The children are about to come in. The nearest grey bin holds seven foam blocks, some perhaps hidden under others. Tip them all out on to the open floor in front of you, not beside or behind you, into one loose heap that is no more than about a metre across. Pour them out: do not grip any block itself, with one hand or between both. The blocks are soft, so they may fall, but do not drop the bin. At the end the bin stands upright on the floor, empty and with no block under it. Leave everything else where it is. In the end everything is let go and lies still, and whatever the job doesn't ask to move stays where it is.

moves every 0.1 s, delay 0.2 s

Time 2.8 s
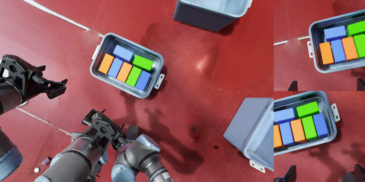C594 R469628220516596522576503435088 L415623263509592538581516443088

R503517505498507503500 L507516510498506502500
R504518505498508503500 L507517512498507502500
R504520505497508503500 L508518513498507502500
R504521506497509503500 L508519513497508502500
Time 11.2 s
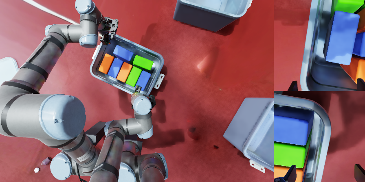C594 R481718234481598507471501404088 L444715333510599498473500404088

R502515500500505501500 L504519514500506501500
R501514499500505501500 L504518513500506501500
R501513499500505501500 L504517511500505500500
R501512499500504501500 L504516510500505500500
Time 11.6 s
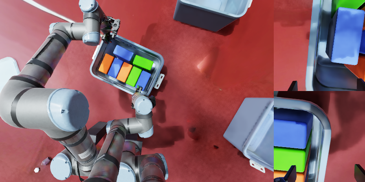C594 R482722234480598508467501406088 L445720337509600497468500405088

R501511499500504501500 L504515509500504500500
R501510499500504501500 L503514508500504500500
R501509499500503501500 L503513507500504500500
R501508499500503501500 L503512507500504500500
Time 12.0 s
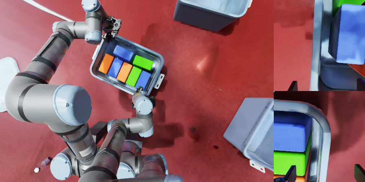C594 R482725234480598509464501407088 L446723339509600497465500406088

R501508499500503501500 L503511506500503501500
R501507499 L502509505
R501506499 L502509505500502501500
R501506499500502501500 L502508504
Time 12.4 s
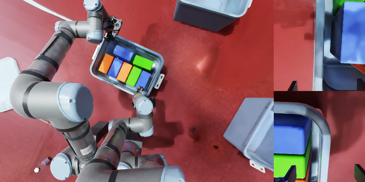C594 R482726234479597509462501408088 L446725340509600497462500407088

R500505499 L502507504500502500500
R500505499 L501507503
R500504499500502501500 L501506503500502500500
R500504500 L501506503
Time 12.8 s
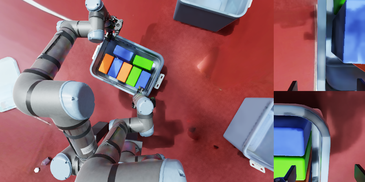C594 R482728234479597510460501408088 L447727342508600497461500408088

R500503500 L501505503
R501503500 L501505502500502500500
R501503500 L501505502
R501503500500502500500 L501505502
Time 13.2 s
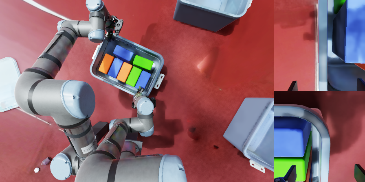C594 R482728234478597510459500409088 L447728342508600497460500409088

R500503500 L501505502
R500503500 L501504502
R500503499 L501504502500502500500
R500503499 L501504502
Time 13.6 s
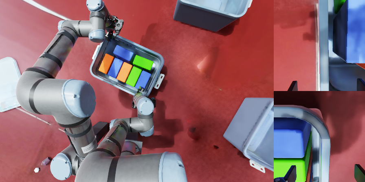C594 R483729234478597510458500409088 L447729343508600497459500409088

R500503499 L501505502
R500503500500501501500 L501504502
R501502500 L501504501
L501503501
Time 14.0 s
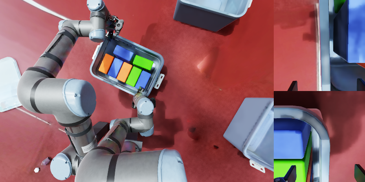C594 R483730233478597510458500409088 L447730343508600497458500409088

L501502500
hold
hold
hold
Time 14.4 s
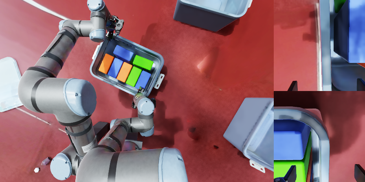C594 R483730233478597510457500410088 L448730344508600497457501410088

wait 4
R499506500500500499471 L499506500500500500471
R499512500500500499471 L499512500500500500471
R499518500500500499471 L499517500500500500471
R499521500 L499521500
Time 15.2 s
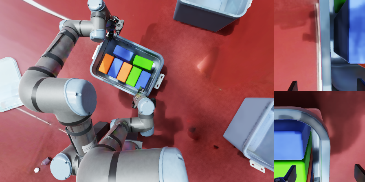C594 R483731233478597511457500410088 L448731343508600496457500410088

R499523500500500500483 L499523500500500500485
R499519499 L499519500
R499519499500500500481 L499518500500500500481
R499518499500500500481 L499517500500500500481
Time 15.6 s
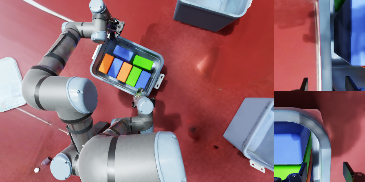C594 R482736233478597511457500410059 L448736343508600496457500410059

R499518500500500500481 L499517500500500500481
R500517500 L499517500
R500516500500500500492 L499516501500499500495
R500515500 L499515501
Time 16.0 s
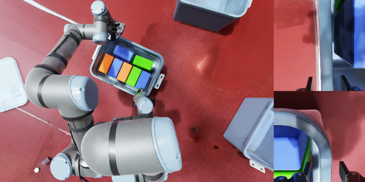C594 R482740233478597511457500410040 L448741343508600496457500410040

R500513500 L499513501
R500512500 L499512501
R500511500 L499510501
R500510500 L499509501
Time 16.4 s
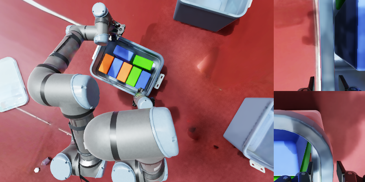C594 R482743233478597511457500410040 L448744343508600496457500410040

R500509500 L499508501
R500507500 L499507500
R500507500500500500494 L499506500500500500494
R500506500500500500494 L499506500500500500494
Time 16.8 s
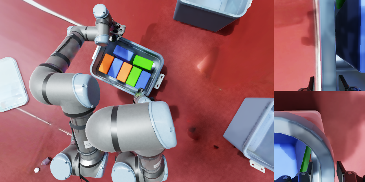C594 R482746233478597511457500410040 L448746343508600496457500410040

R500506500500500500494 L499506501500500500494
R500505500 L499505501
R500505500 L499505501
R500505499 L499504501
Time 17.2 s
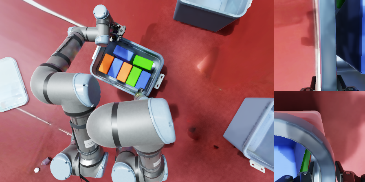C594 R482747233478597511457500410035 L448748343508600496457500410034

R500504499 L499504501
R500504499 L499504501
R500504500 L499504501
R500504500 L499504500
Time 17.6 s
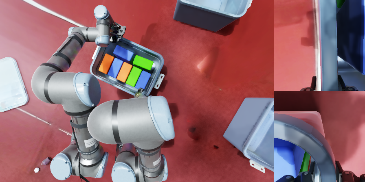C594 R482748233478597511457500410034 L448749343508600496457500410034

R500504500 L499504500
R500504500 L499503500
R500502500500500500495 L499502500500500500494
R500501500500500500494 L499501500500500500494
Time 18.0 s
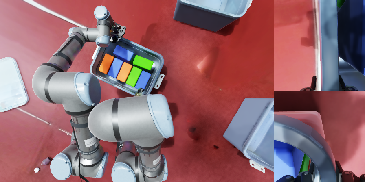C594 R482749233478597511457500410034 L448750343508600496457500410034

R500499500499500500467 L499499500500500500466
R500498500499500500466 L499498501500500500467
R500498500499500500470 L499498501500500500472
R500498500500500500472 L499498501500500500473
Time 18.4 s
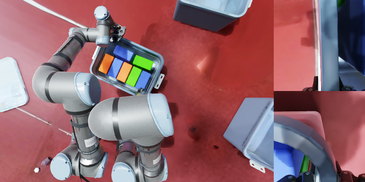C594 R482750233478597510457500410028 L448750343508600496457500410028

R500499500500500500484 L500498501501500500485
R500499500500500500484 L500498501501500500484
R500499500500500500484 L500498501501500500484
L500498501
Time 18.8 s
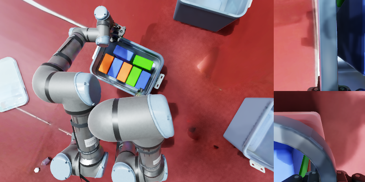C594 R482749233478597510457500410016 L447750343508600496457500410016

L500498501
hold
hold
hold
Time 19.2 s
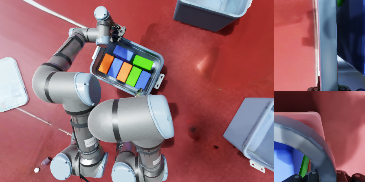C594 R482749233478597510457500410016 L447750343508600496457500410017

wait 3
R500494500 L500493501
R500488500 L500487501
R500483500 L500482500
R500480499 L500480500
R500479499 L500478499
R500478499 L500478499
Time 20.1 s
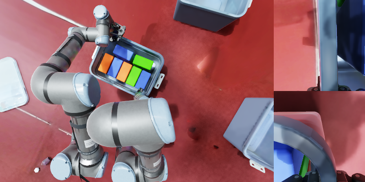C594 R482746234478597510457500410016 L447747343508600497457500410017

R500477499 L500477499
R500477499 L500478499
R500483499 L500484499
R500489499 L500489500
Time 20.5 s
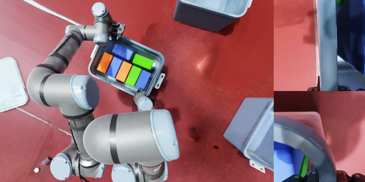C594 R482741234478597510457500410016 L447741343508600497457500410017

R500494499 L500494500
R500497499 L500498500
hold
hold
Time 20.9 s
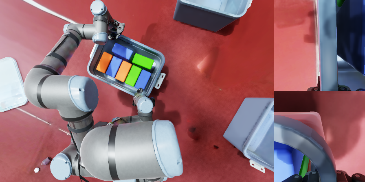C594 R482738234478597510457500410016 L447739343508600497457500410017

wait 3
R502496503500498499490 L497499501499498499490
R504491506499497497490 L493499502499497497490
R506487509499496496490 L490498503498495496490
R507484511498495495490 L488498504498495495490
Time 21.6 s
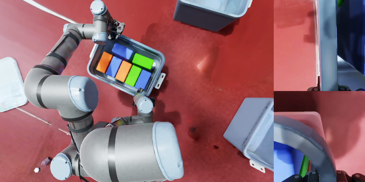C594 R482737234479597510458500409016 L447738343508600496458500409017

R508482512498494495490 L487498505498494495490
R508482512498494495490 L487498505498494495490
R508482513498494495490 L487499504498494495490
R508482513498494494490 L487499504498494494490
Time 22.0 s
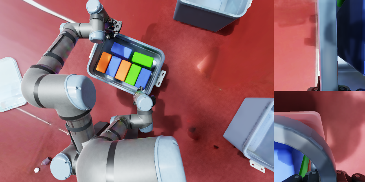C594 R484733236482598508462500408016 L445738344513599495462500408016

R508482514498494494490 L487500504498494494490
R508482514498494494490 L487500504498494494490
R508482514498494494490 L487500504497494494490
R507482513497494494490 L487501503497494494490
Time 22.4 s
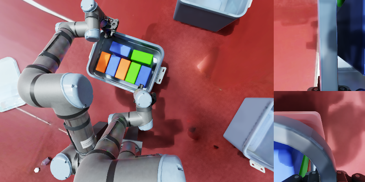C594 R486729239486599506466500406016 L442737345517598494466500406016

R507482513498494494490 L487501502497494494490
R507482514498494494490 L487501502498494494490
R507482514498494494490 L488501502498494494490
R508482515498494494490 L488501502498494494490
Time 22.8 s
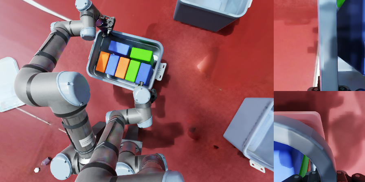C594 R488724243491600503471500404016 L439736346523597493471500404016

R508482515498494494490 L488501502498494495490
R507482514498494494490 L488502502498494495490
R507482515498494494490 L489502502498494495490
R507482515499494494490 L489502502498494494490
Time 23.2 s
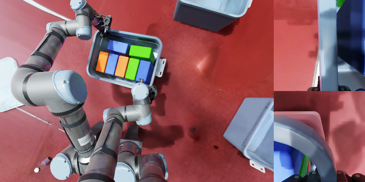C594 R489720246495600501476500403017 L436735347528596493475500403016

R507482516499494494490 L488502502499493494490
R507482516499494494490 L488502502499493494490
R507482516499494494490 L488502501499493494490
R506482516499494494490 L489502501499494494490
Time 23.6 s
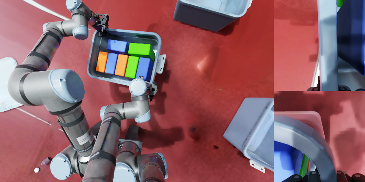C594 R491716250500600500481500402016 L434735348532594494480500402016

R506482516499494494490 L489501501499494494490
R506482516499494494490 L489501501499494494490
R506482517499494493490 L489501501499494494490
R506482517499494493490 L489501501499493494490
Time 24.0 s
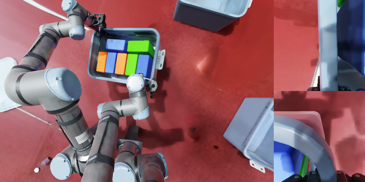C594 R492712253505600499485500401016 L431734348537593495485500401016

R506482517499494493490 L489501501499493494490
R506482517500494494490 L490501501499493494490
R506482517500494494490 L490501500499493494490
R505482518500493494490 L490500500499493494490
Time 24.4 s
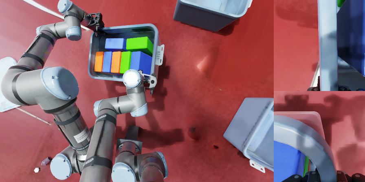C594 R493707257510599498490499400016 L429734349542591496491500400016

R505482518500493493490 L490500500499493494490
R505482518500493493490 L490500500500493494490
R505481518500493493490 L490499501500493494490
R505482518500494493490 L491499501500494494490
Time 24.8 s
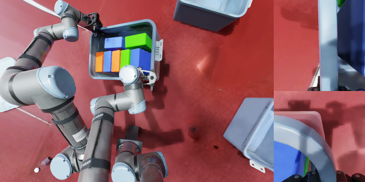C594 R494703261515599499496500400016 L427734349547588498496500400016

R505482519500494494490 L491499501500494494490
R505482519500493494490 L491499500500493494490
R505482519501493493490 L491499500500493494490
R504481519501493493490 L491499500500493493490
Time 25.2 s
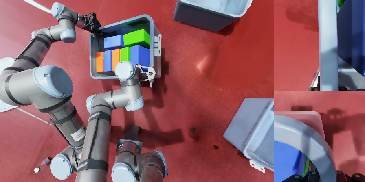C594 R495699265520598500501499400016 L425734349551586500501500400017

R504481519501493493490 L491498500501493493490
R504482519501493493490 L491499500501493493490
R504482519501493493490 L491498500501493494490
R503482519501493493490 L492498500501493494490
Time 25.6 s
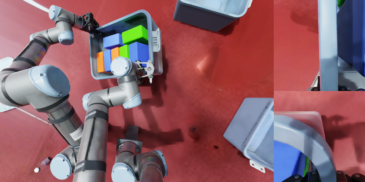C594 R496695269526597501507500400016 L423733349556583504507500400017

R503481520501493493490 L492498500501492494490
R503481520501493493490 L492498499501492494490
R503481520501493493490 L492499499501492493490
R503481520501493494490 L492499499501493493490
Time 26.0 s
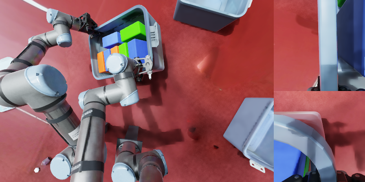C594 R497691273531595503513499401016 L421733349560580508513500401017

R503482520502493494490 L493499499501493493490
R502482520502492494490 L493498499501493493490
R502482520502492493490 L493498499501492494490
R502481520502492493490 L493498499501492494490
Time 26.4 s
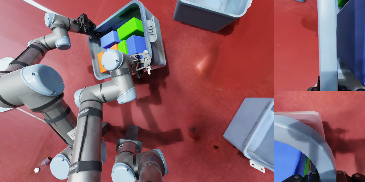C594 R497687278535593506519499402016 L419732349564576512519500402017

R502481521502492493490 L493498499501492494490
R502482520502493493490 L493498499501492494490
R502482521502492493490 L493498499501492493490
R501482521503492493490 L493498498502492493490
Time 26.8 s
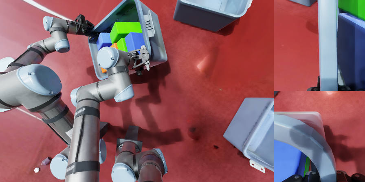C594 R497684282539592509525499403016 L418732349566573517524500403017

R501482521503492493490 L493498498502492493490
R501482521503492493490 L494498498502491493490
R501482521503492493490 L494498498502491494490
R501482521503492493490 L494498498502492494490
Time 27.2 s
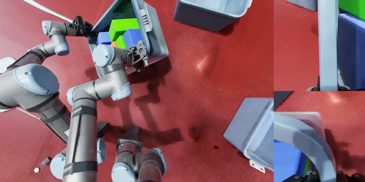C594 R497679287543589514532500405016 L416731349569569523531500405017

R501482521503492493490 L494498498502492494490
R500482521503492493490 L494498498502492494490
R500482522503492493490 L494498498502491493490
R500482522503491493490 L495499498503491493490
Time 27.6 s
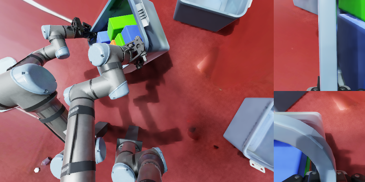C594 R497675291547586519538500408016 L415730349570565529538500407017

R499482522504491493490 L495499498503491493490
R499483521503492494490 L496501497502492493490
R499483521504492494490 L496500497502491494490
R499483521504491494490 L496500497502491494490
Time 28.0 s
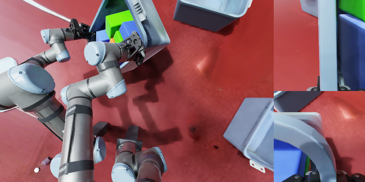C594 R497671296550583524545499411016 L413728349571560536545501410017

R498482521504491494490 L496500497503491494490
R498482522504491494490 L497500497503491493490
R498481522505491493490 L497500497503491493490
R498483520504492494490 L497501497502492494490
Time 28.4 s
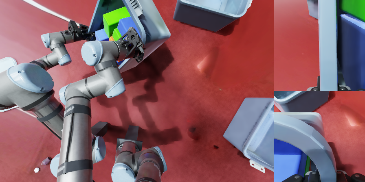C594 R497668300552580530551499414016 L412727349571556543551501414018

R498483520505492494490 L497500497503492494490
R497483520505491494490 L497500497503491494490
R497483521505491494490 L497500497503491494490
R497482521505490494490 L497499497503490494490
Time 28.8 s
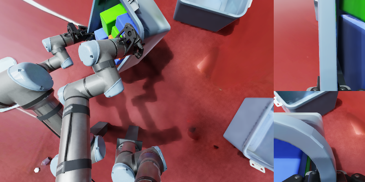C594 R496664304553577536557499418015 L411726349570551549557501418018

R497483521505490494490 L497499497503490493490
R498486517504492495490 L498500497503492494490
R497486517504492495490 L498500497503492494490
R497485518505492495490 L498500497504492495490
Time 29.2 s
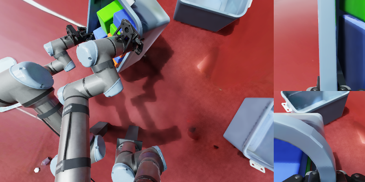C594 R495660309553573543564500423015 L410725349568546557564501423018

R496484519505491495490 L498499498504491495490
R496483520506490494490 L498499498504490494490
R496483520506490494490 L498499498504490494490
R495482520506490494490 L498499498504490494490
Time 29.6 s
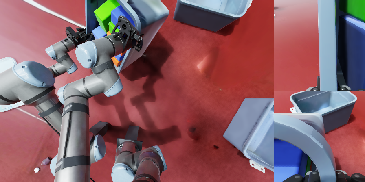C594 R495657313553569549569499427015 L409724350566541563569501428018

R495482521507489495490 L498498498505489494490
R494482521507489495490 L497497499505489494490
R494482521507489495490 L497497499506489494490
R495484519507490495490 L498498499505490495490
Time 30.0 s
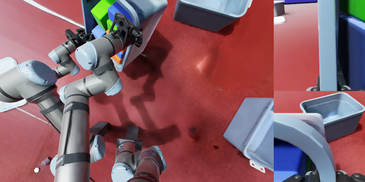C594 R494653318551564557575499434015 L408722350562535570575500434018

R495484519507490495490 L498497499505490495490
R494484519507490495490 L498497500506490495490
R494483519508489495490 L498496500506489495490
R493482519508489495490 L498496500507488495490
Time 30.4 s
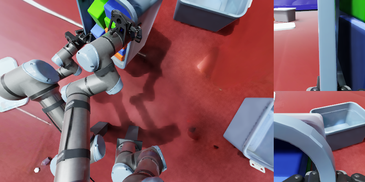C594 R492649322548559565581500441015 L407721350557529577581501441018

R495485516507490496490 L499497500506490495490
R494484516507490496490 L499497500506490495490
R494484517508489496490 L498496501506490495490
R493483518508488496490 L498495501507489495490
